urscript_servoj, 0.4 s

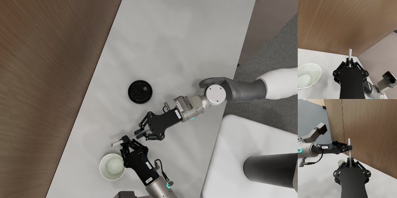R joints 23 9 -33 -84 21 4 14, 571 72 191, 71 70 10, 70 -71 0, 7. L joints -19 15 7 -96 -65 36 -3, 602 101 224, 80 -59 -5, -41 -62 67, 8. Camera 517 133 1058, 6 -19 -98, -95 -30 0
servoj([0.4095, 0.1551, -0.5695, -1.4671, 0.3607, 0.0696, 0.2426]) # right
rq_move(230) # right
servoj([-0.3302, 0.2615, 0.1159, -1.6734, -1.1277, 0.6304, -0.0468]) # left
rq_move(226) # left

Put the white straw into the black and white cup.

servoj([0.4099, 0.1578, -0.5685, -1.4598, 0.3618, 0.0538, 0.2552]) # right
rq_move(97) # right
servoj([-0.3288, 0.2604, 0.1180, -1.6737, -1.1273, 0.6291, -0.0476]) # left
rq_move(250) # left
